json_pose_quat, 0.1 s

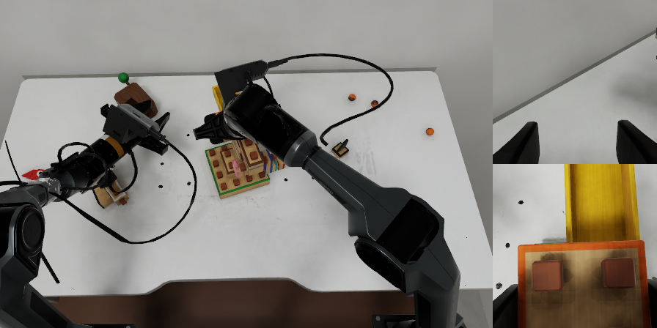R 399 29 221, 48 16 -86, 30 -95 -1, 63. L 471 202 163, 80 -51 -31, -57 -81 -14, 45. Camera -1 4 850, 44 0 -90, -2 -100 -1
{"right": {"position": [0.399, 0.029, 0.221], "rotation": [0.045, -0.953, -0.145, -0.261], "gripper": 0.063}, "left": {"position": [0.471, 0.202, 0.163], "rotation": [0.120, 0.758, -0.283, 0.575], "gripper": 0.045}}

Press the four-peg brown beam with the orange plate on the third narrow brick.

{"right": {"position": [0.399, 0.027, 0.216], "rotation": [0.044, -0.955, -0.144, -0.255], "gripper": 0.022}, "left": {"rotation": [0.121, 0.758, -0.283, 0.575], "gripper": 0.046}}
